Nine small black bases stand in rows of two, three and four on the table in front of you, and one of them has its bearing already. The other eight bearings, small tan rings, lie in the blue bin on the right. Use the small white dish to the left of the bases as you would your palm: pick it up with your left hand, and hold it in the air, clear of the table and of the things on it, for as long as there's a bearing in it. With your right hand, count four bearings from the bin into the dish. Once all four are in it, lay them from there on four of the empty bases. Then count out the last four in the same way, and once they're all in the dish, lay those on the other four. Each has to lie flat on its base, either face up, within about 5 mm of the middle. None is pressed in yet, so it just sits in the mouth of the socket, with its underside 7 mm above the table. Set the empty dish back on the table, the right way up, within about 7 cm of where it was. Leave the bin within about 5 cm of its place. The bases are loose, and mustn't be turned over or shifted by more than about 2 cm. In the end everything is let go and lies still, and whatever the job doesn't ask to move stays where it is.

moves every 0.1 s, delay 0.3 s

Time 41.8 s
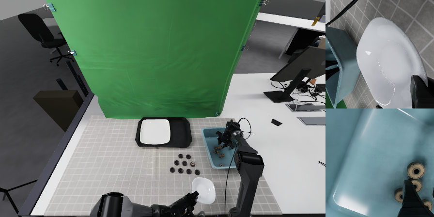C546 R604721370503600498548497413028 L544713288563567538445574462003

hold
R503505502500500500500
R505509503
R505510502499500500500
R504509502
R502508502
R501508502
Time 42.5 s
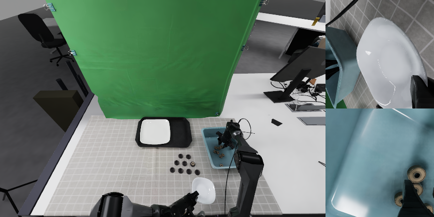C546 R605724371503600497548496412028 L544713288563567538445574462003

R500506501
R500506500
R500508499
R500508498
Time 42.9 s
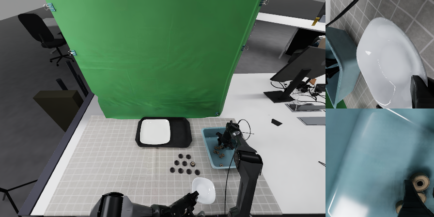C546 R606726371503600498548496412028 L544713288563567538445574462003

R499507497
R499505496
R499504496
R499503496499499500481
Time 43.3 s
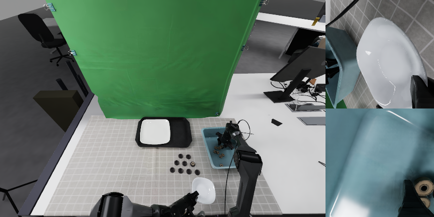C546 R606727372503600498547497412028 L544713288563567538445574462003

R499503497499499500481
R499502498499499500489
R499501498499499500490
R499501498499499501490
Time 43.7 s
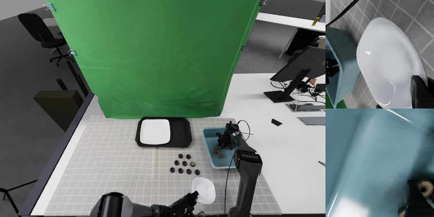C546 R606727372503600498548497412021 L544713288563567538445574462003

R499501498
R499501498
R500501498
hold
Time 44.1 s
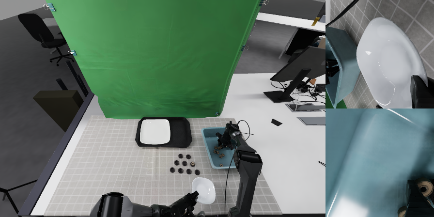C546 R606727372503600498549497413021 L544713288563567538445574462003

hold
R500494499
R500487499
R496475493501494499490
R491463488503487499490
R485459482503484499490
R479463477503483499490
